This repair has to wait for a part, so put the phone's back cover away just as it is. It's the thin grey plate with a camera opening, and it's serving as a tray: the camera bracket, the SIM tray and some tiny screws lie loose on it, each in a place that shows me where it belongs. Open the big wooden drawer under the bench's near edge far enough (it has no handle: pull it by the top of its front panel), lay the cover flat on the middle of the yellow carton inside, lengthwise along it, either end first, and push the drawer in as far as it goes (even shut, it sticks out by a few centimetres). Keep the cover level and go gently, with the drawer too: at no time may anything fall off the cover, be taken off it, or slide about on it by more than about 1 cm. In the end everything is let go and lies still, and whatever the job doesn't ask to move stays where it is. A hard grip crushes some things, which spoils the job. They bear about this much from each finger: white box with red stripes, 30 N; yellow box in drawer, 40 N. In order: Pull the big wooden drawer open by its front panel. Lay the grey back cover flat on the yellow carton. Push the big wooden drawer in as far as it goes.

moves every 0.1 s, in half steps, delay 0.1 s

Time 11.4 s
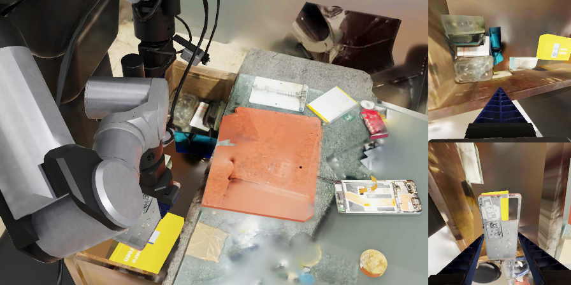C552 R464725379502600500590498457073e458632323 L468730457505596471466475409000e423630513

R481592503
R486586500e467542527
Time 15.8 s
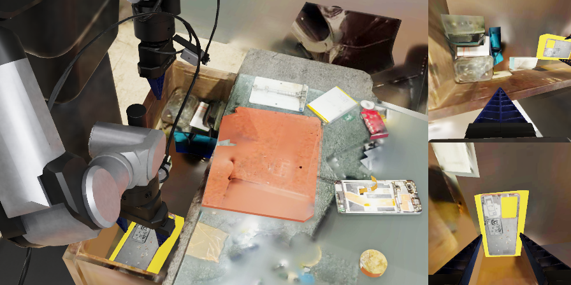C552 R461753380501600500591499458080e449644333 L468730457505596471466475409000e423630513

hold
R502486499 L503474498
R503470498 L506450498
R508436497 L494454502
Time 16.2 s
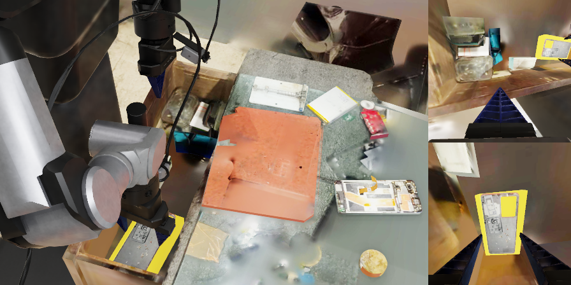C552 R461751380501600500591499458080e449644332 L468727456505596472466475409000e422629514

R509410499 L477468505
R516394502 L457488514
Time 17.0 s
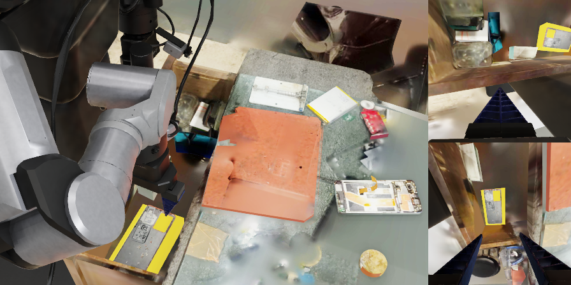C552 R468712374500600500591500458080e455628318 L459729460505596472466475409000e417623515

R527464475 L516506492
R509486489 L524502489
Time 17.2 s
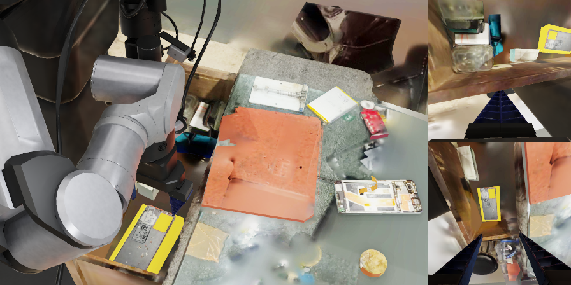C552 R471707371501600500591499458080e455624315 L460730459505596472466475409000e419625514

R505496497 L538500485
L556498480
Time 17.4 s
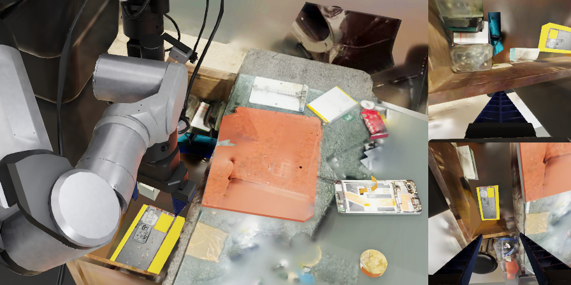C552 R472705370501600500591499458080e455622314 L462731459503596472466475409000e420627514

L562498478
L570498475
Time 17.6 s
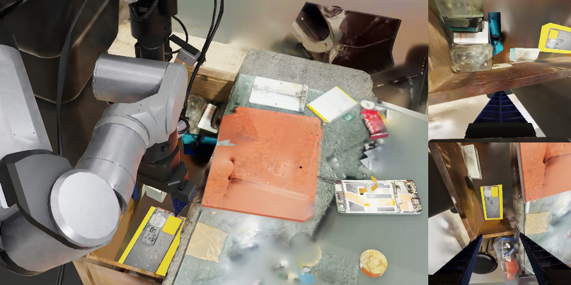C552 R472705370501600500591499458080e455622314 L466731457503596472466475409000e423631514

Re509492499 L574498475
Re509490499 L578498473
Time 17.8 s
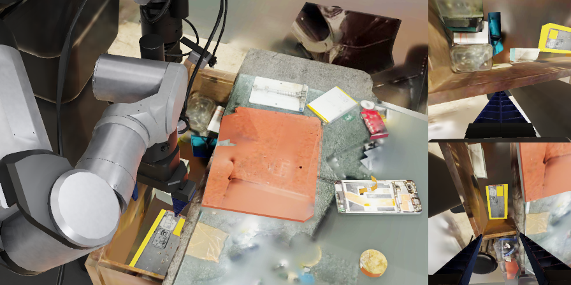C552 R472705370501600500591499458080e456622314 L473731455503596472466475409000e427635513

L578498473
L574498475
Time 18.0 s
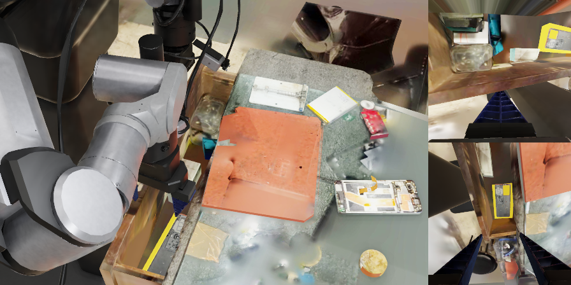C552 R472705370501600500591499458080e456621314 L480731453504596472466475409000e433639511

L570498475
L561498479e539532476
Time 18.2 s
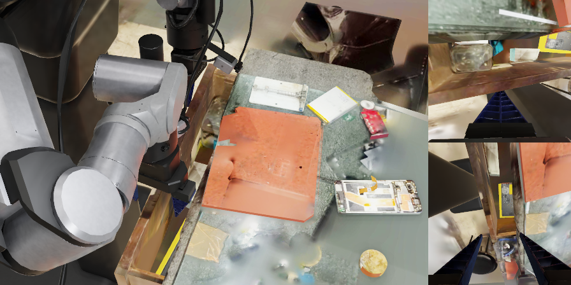C552 R472705370501600500591499458080e456621314 L486731451504596472466475409000e438643510

L554498481e533526478
L541498485
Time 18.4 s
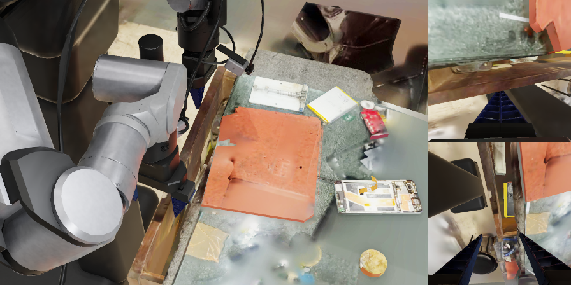C552 R472705370501600500591499458080e456621314 L492731449504596472466475409000e442646508

L533498488
L522498490
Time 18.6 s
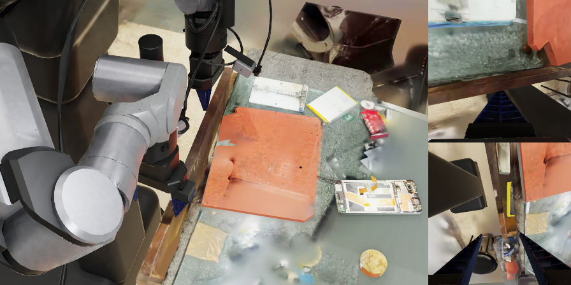C552 R472705370501600500591499458080e456621314 L496731448504596472466475410000e445648506

L518500491
L516498492
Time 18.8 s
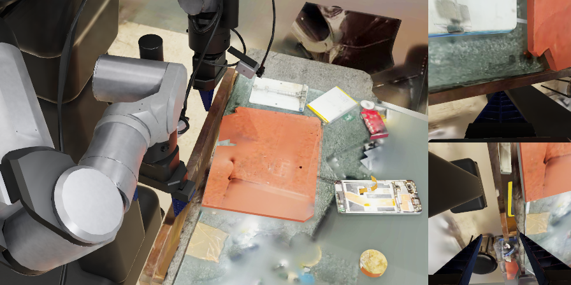C552 R472705370501600500591499458080e456621314 L496731448503596472466475409000e446648506

L514496493
L514496493
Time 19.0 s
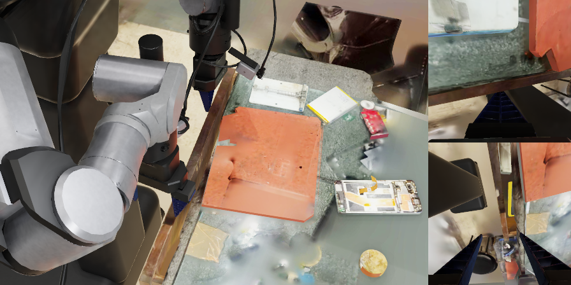C552 R472705370501600500591499458080e456621314 L496731448503596472466475409000e447649506

L516496492
L516494492
L514494493
L514494493
L516494492
L496490498
L477486505
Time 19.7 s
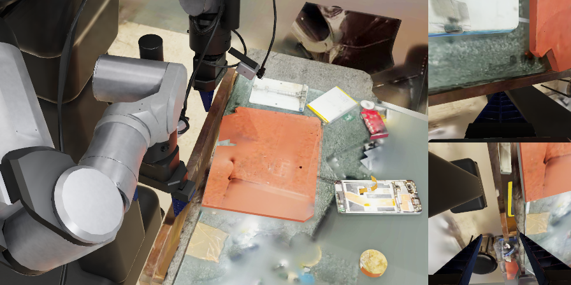C552 R472705370501600500591499458080e456621314 L496731447503596472466475409000e446648506

L466472510499500498531
L463458513500500500531
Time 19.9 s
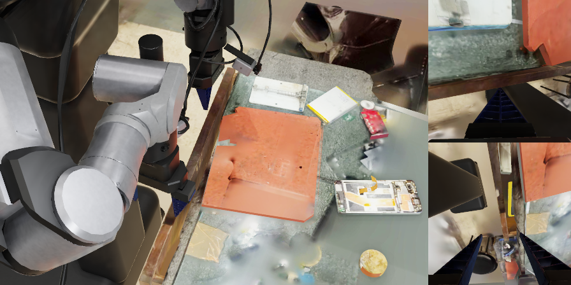C552 R472705370501600500591499458080e456621314 L494729448505596471466475410004e443647507

L479442504500500500540
L489434505500500500536
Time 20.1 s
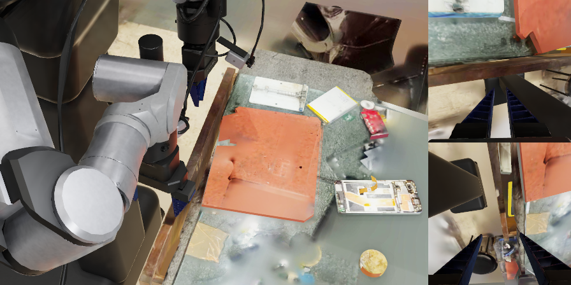C552 R472705370501600500591499458080e456621314 L491724449505596471466475410032e440645509

L497458499499500498524
L498488501500500500509
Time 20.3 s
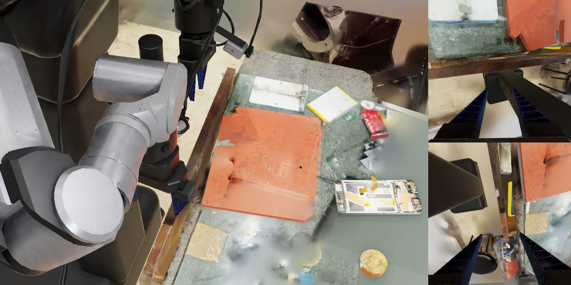C552 R472705370501600500591499458080e456621314 L490718449505596471465475410057e440643510

hold
hold
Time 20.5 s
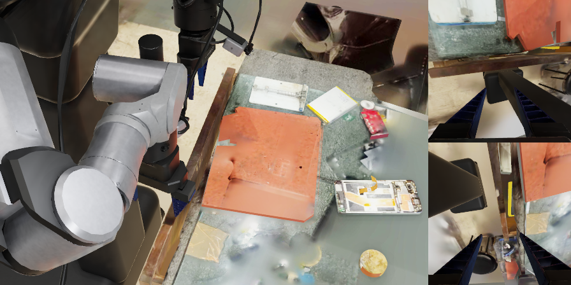C552 R472705370501600500591499458080e456621314 L490717449505596471465475410062e439643511

hold
hold
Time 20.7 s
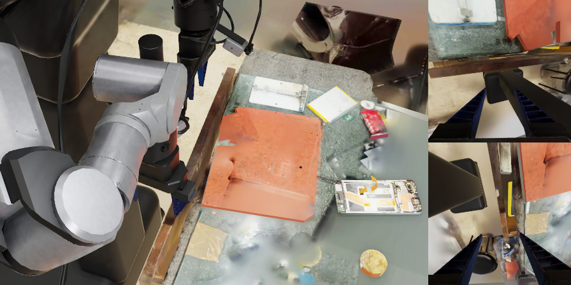C552 R472705370501600500591499458080e456621314 L490717449505596471465475410062e439643511

hold
hold
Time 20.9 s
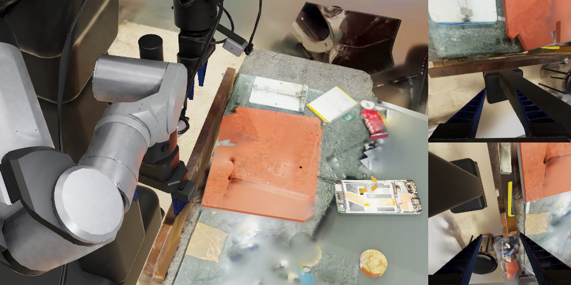C552 R472705370501600500591499458080e456621314 L490717449505596471465475410062e439643511

hold
hold
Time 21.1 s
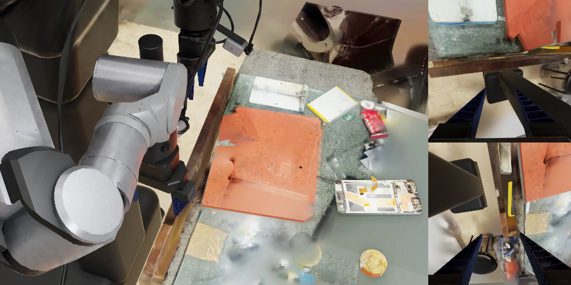C552 R472705370501600500591499458080e456621314 L490717449505596471466475410062e439643511

hold
hold
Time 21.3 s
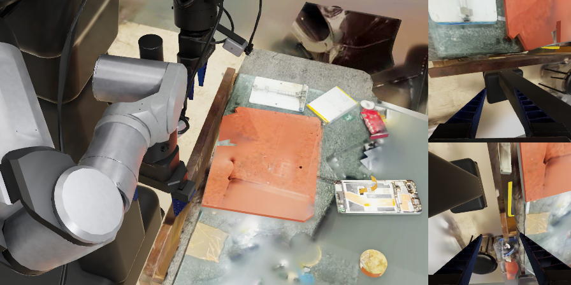C552 R472705370501600500591499458080e456621314 L490717449505596471466475410062e439643511

hold
hold
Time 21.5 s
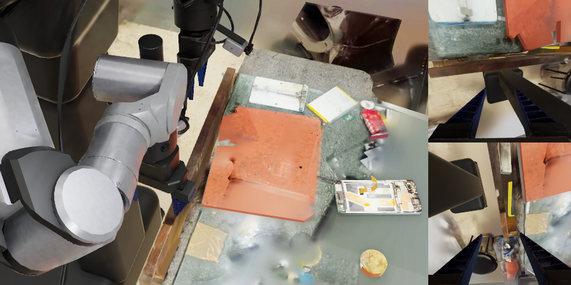C552 R472705370501600500591499458080e456621314 L490717449505596471466475410062e439643510

hold
hold
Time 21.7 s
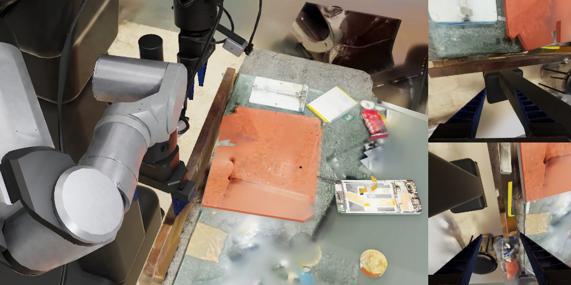C552 R472705370501600500591499458080e456621314 L490717449505596471466475410062e439643510

done
